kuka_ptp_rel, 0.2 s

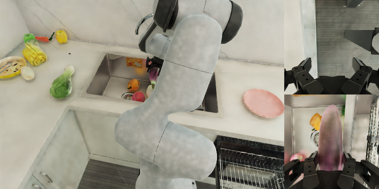R joints -104 35 22 -116 7 155 -51, 107 -864 263, 27 -8 -96, -96 -5 -27, 48. L joints 0 -40 0 -153 -1 112 44, 329 249 542, -1 -1 -100, -100 -2 1, 85. Camera 4 -4 1006, 13 -67 -73, -98 -20 1

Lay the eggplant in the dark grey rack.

R: PTP_REL {A1 -2.97, A2 -0.40, A3 0.23, A4 -0.78, A5 0.65, A6 0.05, A7 -2.61}
R: GRIP(7.6)
